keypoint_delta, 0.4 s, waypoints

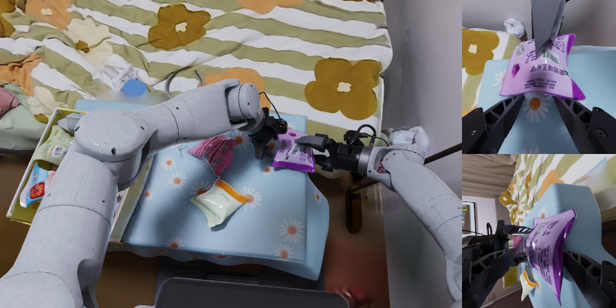R 203 835 322, -80 46 37, 42 89 -19, 79. L 125 865 349, 46 88 -7, -16 0 -99, 51. Camera 881, 0 94 35, 100 0 0

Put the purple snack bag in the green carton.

R491500503499497500498498501 L506499498502500505501500496
